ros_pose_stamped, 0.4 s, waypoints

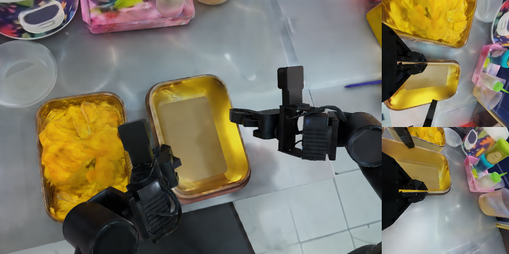R 323 -172 89, 49 19 -85, -13 -95 -29, 5. L 301 37 90, 40 -32 -86, -14 -95 29, 5. Camera 206 141 861, 16 -24 -96, -38 -91 17
right_pose: {position: {x: 0.3228, y: -0.1717, z: 0.0892}, orientation: {x: -0.957, y: 0.102, z: -0.242, w: 0.125}}
right_gripper: {position: 0.0047}
left_pose: {position: {x: 0.3009, y: 0.0366, z: 0.0904}, orientation: {x: 0.963, y: -0.039, z: 0.212, w: 0.160}}
left_gripper: {position: 0.0047}

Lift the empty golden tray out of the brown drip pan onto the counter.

right_pose: {position: {x: 0.3252, y: -0.1790, z: 0.1630}, orientation: {x: -0.955, y: 0.105, z: -0.248, w: 0.128}}
right_gripper: {position: 0.0000}
left_pose: {position: {x: 0.3052, y: 0.0292, z: 0.1645}, orientation: {x: 0.962, y: -0.036, z: 0.219, w: 0.161}}
left_gripper: {position: 0.0000}
